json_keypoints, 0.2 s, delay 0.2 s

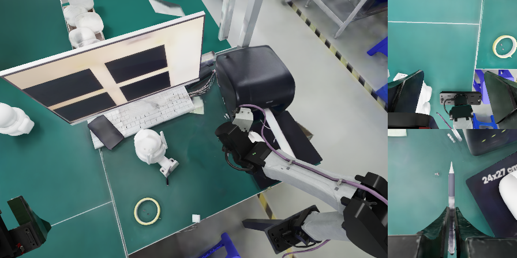R 368 -220 72, 66 -26 -70, -46 -88 -11, 7. L 282 354 303, 46 0 -89, 0 -100 0, 87. Camera 172 9 806, 36 -16 -92, -39 -92 1
{"right": {"points": [288.3, -189.2, 156.6, 374.0, -208.6, 73.8, 361.7, -232.4, 71.0]}, "left": {"points": [227.2, 354.1, 410.0, 282.1, 300.3, 303.5, 281.6, 407.3, 303.0]}}

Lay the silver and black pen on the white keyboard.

{"right": {"points": [289.3, -188.2, 157.7, 374.5, -210.1, 75.5, 365.4, -227.8, 73.1]}, "left": {"points": [227.0, 354.0, 410.2, 281.9, 300.1, 303.6, 281.5, 407.1, 303.0]}}
